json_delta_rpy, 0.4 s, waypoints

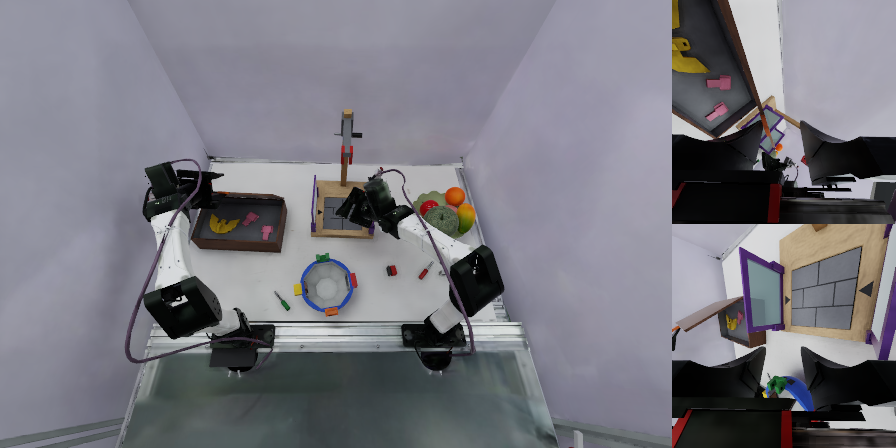R 366 -29 172, 61 48 -64, -4 -78 -62, 60. L 403 374 280, 80 -7 -60, 60 -4 80, 62. Camera -132 25 973, 50 -2 -87, -1 -100 2

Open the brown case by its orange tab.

{"right": {"position": {"x": 0.5, "y": 0.2, "z": -0.6}, "rotation": {"roll": -0.5, "pitch": -0.4, "yaw": -0.1}}, "left": {"position": {"x": 63.1, "y": -4.0, "z": 23.5}, "rotation": {"roll": 0.2, "pitch": 2.0, "yaw": 1.3}}}
